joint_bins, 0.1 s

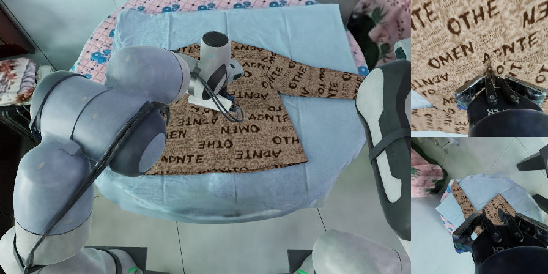R joints -25 -52 11 -156 16 121 -78, 355 -369 339, 30 -1 -95, -78 57 -25, 42. L joints -33 35 4 -107 -3 142 -9, 560 3 26, 0 1 -100, 31 95 1, 10. Camera -5 -4 933, 44 4 -90, 2 -100 -4

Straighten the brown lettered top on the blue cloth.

128 128 128 128 128 128 128 121 128 118 129 122 130 129 126 0
